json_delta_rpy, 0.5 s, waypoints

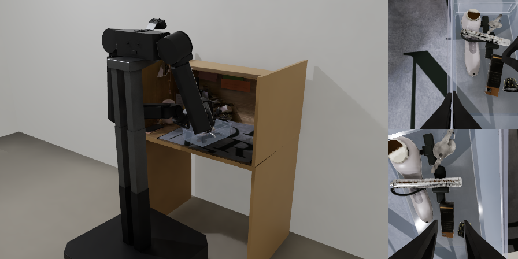R 467 -111 64, 19 5 -98, -26 -96 -10, 34. L 418 -9 73, 62 -4 -79, -7 -100 -1, 1. Base. Camera -1096 -1337 795, 72 61 -34, 65 -76 0

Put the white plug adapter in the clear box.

{"right": {"position": {"x": 35.1, "y": -60.8, "z": 47.2}, "rotation": {"roll": -1.2, "pitch": -12.6, "yaw": -12.4}, "grip": 0.62}, "left": {"position": {"x": 0.0, "y": 0.0, "z": 0.1}, "rotation": {"roll": 0.0, "pitch": 0.0, "yaw": 0.1}, "grip": 0.00}}
